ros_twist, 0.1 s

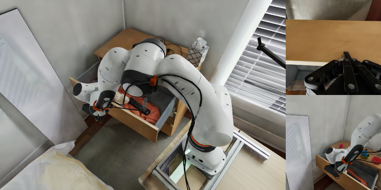R 578 128 -51, 2 -46 -89, 98 16 -6, 0. Camera -41 436 888, 44 -44 -78, -71 -70 0

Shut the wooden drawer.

twist: {linear: {x: 0.020, y: -0.080, z: 0.002}, angular: {x: -0.02, y: 0.02, z: 0.03}}
gripper: {position: 0.000}
